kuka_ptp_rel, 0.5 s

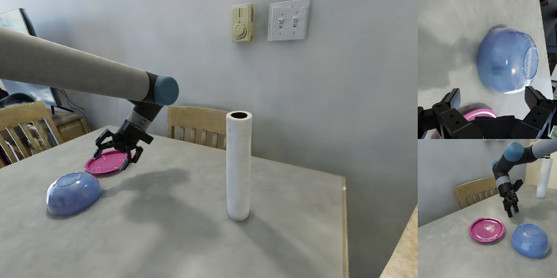R joints -187 -37 59 -67 -76 107, 623 116 74, -65 32 -69, -59 36 72, 85. Camera 295 -477 425, 77 47 -43, 49 -87 -6

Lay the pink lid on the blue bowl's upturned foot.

PTP_REL {A1 5.80, A2 -1.68, A3 3.61, A4 -25.57, A5 -7.16, A6 10.20}
GRIP(85.0)
